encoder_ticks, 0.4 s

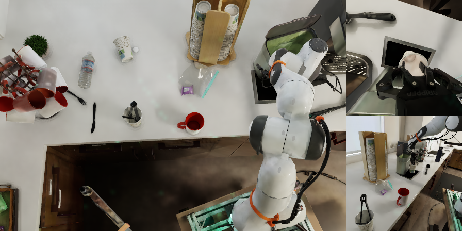R joints -8 29 -33 -108 19 133 -48, 487 -404 129, -1 -3 -100, 7 100 -3, 51. Camera 134 305 1517, 26 -10 -96, -34 -94 0
1953,2380,1667,815,2266,3564,1504,51

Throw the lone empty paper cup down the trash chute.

1906,2456,1713,860,2320,3589,1456,51
